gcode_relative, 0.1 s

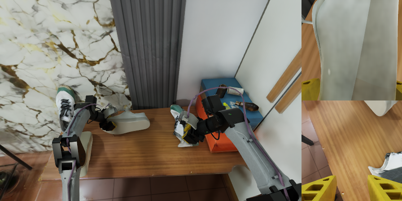R 304 -173 266, 26 55 -79, 89 -45 -3, 35. L 531 201 96, 20 -62 -76, -95 -30 -1, 71. Camera -56 4 872, 69 -5 -72, -8 -100 -2

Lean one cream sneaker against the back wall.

T1 G91 G1 X0.0 Y0.0 Z0.0 A0.0 B0.0 C0.0 S34.7
T2 G91 G1 X0.1 Y0.4 Z-1.8 A0.1 B0.2 C0.0 S30.4
